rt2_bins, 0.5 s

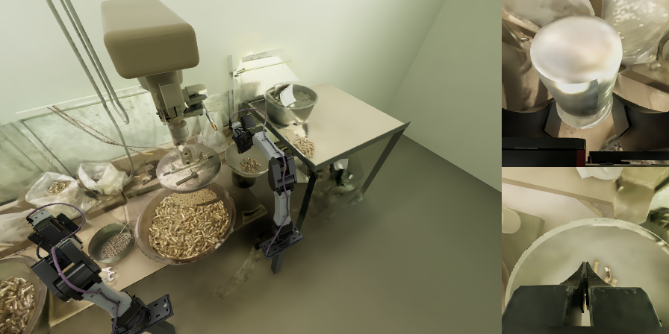R 462 -331 233, 67 18 -72, 26 -97 0, 0. L 443 546 149, 80 48 -36, 51 -86 -1, 72. Camera -324 30 999, 61 -34 -72, -48 -88 0

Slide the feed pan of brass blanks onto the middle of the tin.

0 133 133 120 127 129 134 255 127 128 117 128 128 129 162
